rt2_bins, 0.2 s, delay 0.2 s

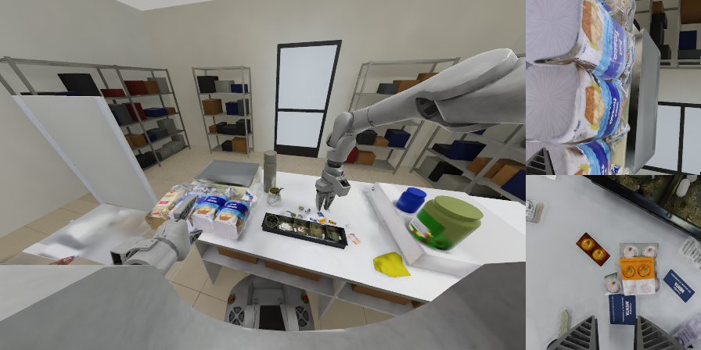R 292 -264 39, -1 0 -100, -22 98 0, 29. L 121 251 187, 93 -1 -36, 36 1 93, 119. Base. Camera -227 25 568, 84 0 -54, 0 -100 -1

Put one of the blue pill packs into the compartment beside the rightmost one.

0 126 132 127 129 128 128 193 128 128 128 128 128 128 2 128 128 128
